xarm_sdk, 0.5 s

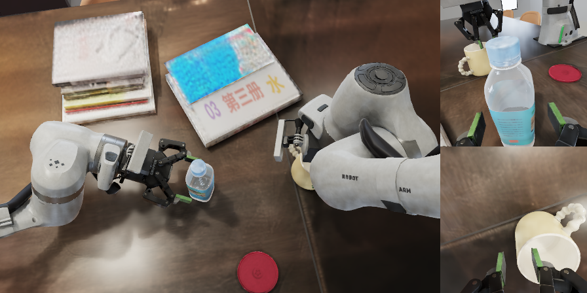R 341 -214 87, -8 2 -100, 97 -23 -8, 41. L 369 54 79, -33 -91 -26, -94 34 0, 88. Camera 115 36 848, 39 -5 -92, -13 -99 0
right.set_servo_cartesian([341.4, -214.1, 87.5, -175.2, -0.1, 76.5])
right.set_gripper_position(401)
left.set_servo_cartesian([368.6, 54.2, 78.8, 179.7, -75.2, -109.7])
left.set_gripper_position(850)

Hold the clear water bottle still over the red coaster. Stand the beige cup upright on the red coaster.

right.set_servo_cartesian([341.4, -214.4, 74.3, -175.6, 0.0, 76.5])
right.set_gripper_position(0)
left.set_servo_cartesian([363.5, 37.0, 72.1, 179.7, -75.1, -109.6])
left.set_gripper_position(415)
